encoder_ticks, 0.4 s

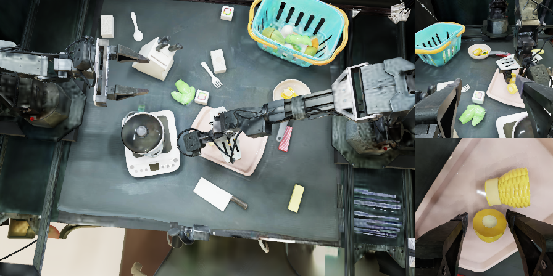R joints 7 23 12 0 54 -14, -52 -61 14, 0 -1 -100, 93 36 0, 47. L joints 8 -46 70 6 -13 -3, 43 154 237, 9 -97 -21, -100 -9 -1, 71. Camera -247 -15 953, 21 1 -98, 9 -100 1
2124,2311,2190,2050,2658,1892,47,2135,1529,2840,2115,1895,2009,71

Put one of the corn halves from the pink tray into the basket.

2126,2311,2190,2051,2659,1892,0,2135,1529,2840,2115,1895,2009,71
